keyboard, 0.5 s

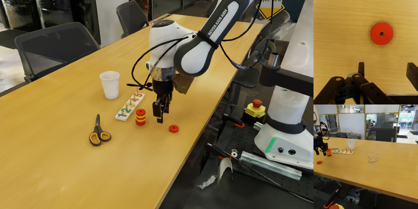R 26 531 739, 2 100 1, -37 2 -93, 64. Camera 587, 0 54 84, 100 0 0

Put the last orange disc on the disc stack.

> d21 f26 s6
